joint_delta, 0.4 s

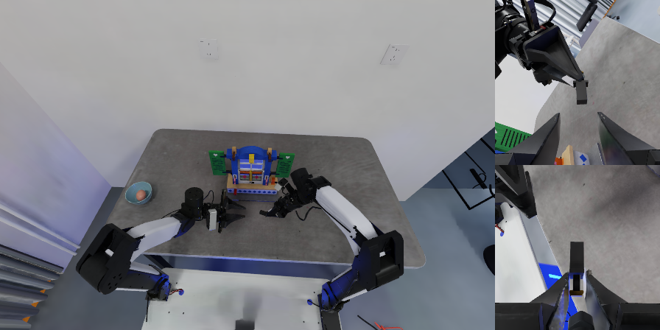R joints 22 89 72 -58 -43 -24, 251 -78 175, -12 69 -71, 73 -42 -53, 11. L joints -26 80 31 33 56 73, 246 25 187, 11 -98 -16, -56 7 -82, 32. Camera -105 -5 890, 64 3 -77, 5 -100 1

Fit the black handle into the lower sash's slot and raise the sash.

R521514526491474493489 L500500500500500500499
